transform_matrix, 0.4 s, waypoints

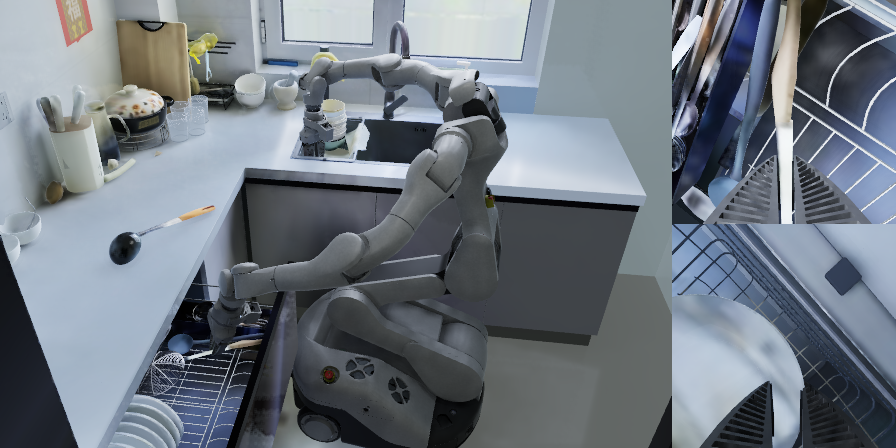R 404 -442 -76, 0 1 -100, 57 82 1, 28. L 450 405 -236, 36 -10 -93, -59 75 -30, 13. Base. Camera -247 1573 1109, 22 -79 -56, -96 -27 0
right matrix: -0.821 0.571 0.004 0.404 0.571 0.821 0.005 -0.442 0.000 0.006 -1.000 -0.076; gripper: 0.028
left matrix: -0.728 -0.586 0.356 0.450 -0.653 0.751 -0.097 0.405 -0.211 -0.303 -0.929 -0.236; gripper: 0.013
base: 0.000 0.000 0.000

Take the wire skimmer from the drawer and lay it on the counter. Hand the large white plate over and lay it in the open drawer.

right matrix: -0.822 0.570 0.000 0.402 0.570 0.822 0.004 -0.442 0.002 0.004 -1.000 -0.074; gripper: 0.000
left matrix: -0.728 -0.586 0.356 0.451 -0.653 0.751 -0.097 0.405 -0.210 -0.303 -0.929 -0.231; gripper: 0.000
